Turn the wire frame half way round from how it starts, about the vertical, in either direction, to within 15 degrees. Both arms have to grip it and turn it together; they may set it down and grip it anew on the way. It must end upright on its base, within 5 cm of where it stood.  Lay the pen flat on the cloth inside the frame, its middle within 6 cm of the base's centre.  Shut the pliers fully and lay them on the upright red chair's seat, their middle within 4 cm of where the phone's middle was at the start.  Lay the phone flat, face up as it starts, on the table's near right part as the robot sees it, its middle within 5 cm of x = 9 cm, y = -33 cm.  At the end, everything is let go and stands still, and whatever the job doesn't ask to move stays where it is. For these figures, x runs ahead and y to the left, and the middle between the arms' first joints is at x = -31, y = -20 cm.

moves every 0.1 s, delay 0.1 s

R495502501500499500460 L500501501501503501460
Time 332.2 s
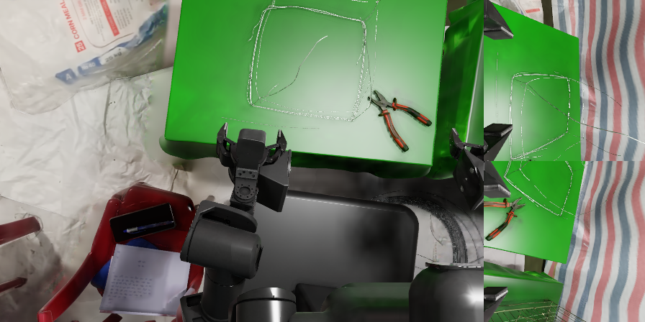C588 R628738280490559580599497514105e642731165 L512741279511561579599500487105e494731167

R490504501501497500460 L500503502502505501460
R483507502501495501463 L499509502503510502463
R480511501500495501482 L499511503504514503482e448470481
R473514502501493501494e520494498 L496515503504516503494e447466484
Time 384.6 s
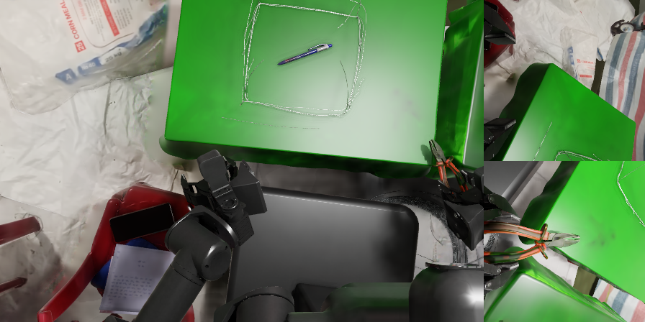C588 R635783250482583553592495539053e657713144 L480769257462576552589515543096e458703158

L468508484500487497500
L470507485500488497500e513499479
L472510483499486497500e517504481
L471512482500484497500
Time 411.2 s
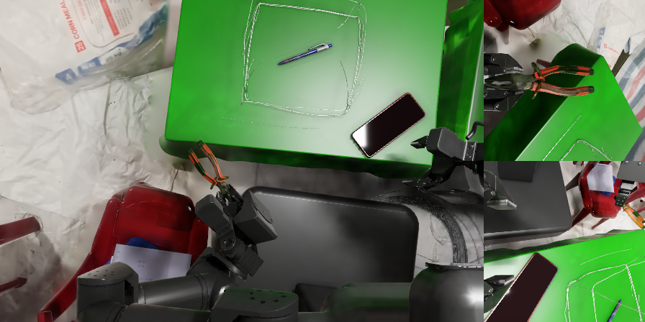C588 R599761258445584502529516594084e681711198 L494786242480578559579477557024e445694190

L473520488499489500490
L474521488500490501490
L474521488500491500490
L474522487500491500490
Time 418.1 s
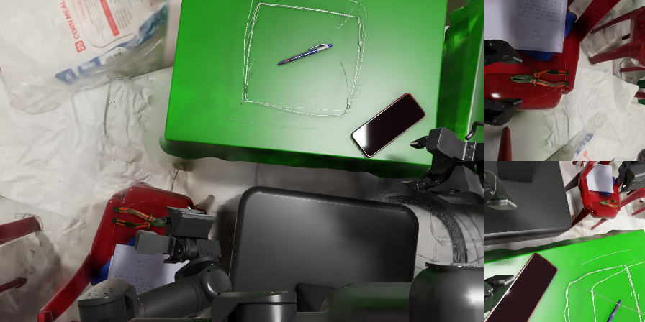C588 R599761257445584502529516594084e682710199 L451803216446583513518497598049e447696182

hold
hold
hold
hold
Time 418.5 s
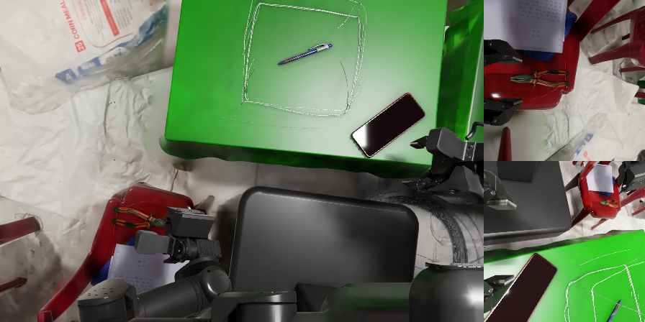C588 R599761257445584502529516594084e682710199 L451803216446583513518497598049e447696182

done
